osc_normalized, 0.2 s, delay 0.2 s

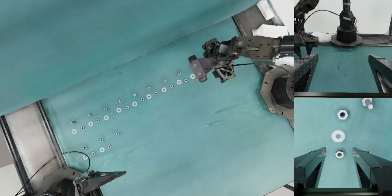R 210 -239 43, 0 -1 -100, 100 2 0, 33. L 8 183 307, 3 -100 3, -100 -3 0, 62. Camera 136 75 760, 10 -5 -99, -42 -91 0

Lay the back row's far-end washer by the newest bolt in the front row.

[0.001, -0.003, -0.048, 0.000, 0.000, 0.000, -0.07, 0.000, 0.000, 0.000, 0.000, 0.000, 0.000, -1.00]
